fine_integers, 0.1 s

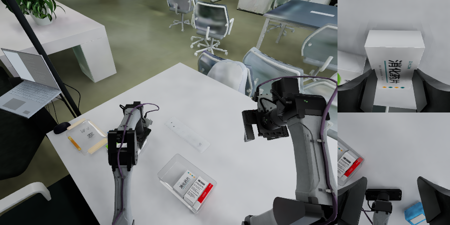R 271 -269 309, 45 1 -90, 3 -100 0, 83. L 449 232 24, 1 1 -100, -45 -89 -1, 53. Camera -96 73 837, 70 -2 -72, -4 -100 -1
27096,-26870,30895,-30533,-411,-7177,8302,44915,23240,2429,-30457,7226,-106,5267

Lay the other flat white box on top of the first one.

27096,-26870,30895,-30533,-417,-7156,8368,44779,23183,2563,-30460,7227,-83,4639
